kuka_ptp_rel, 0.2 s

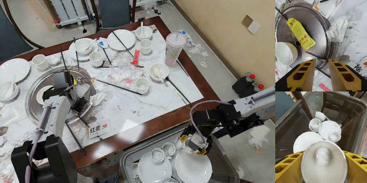R joints 75 86 29 0 -28 -35, 3 -70 337, -33 59 -74, 88 48 -1, 73. L joints -8 99 71 -41 -2 41, 387 342 403, 35 -1 -94, -70 -67 -26, 30. Camera -9 201 1100, 43 -18 -88, -39 -92 0

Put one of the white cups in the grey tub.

R: PTP_REL {A1 2.41, A2 1.03, A3 -2.30, A4 2.89, A5 -0.46, A6 -1.11}
R: GRIP(57.9)
L: PTP_REL {A1 2.09, A2 6.01, A3 8.79, A4 -4.66, A5 -1.31, A6 -4.95}
L: GRIP(30.4)
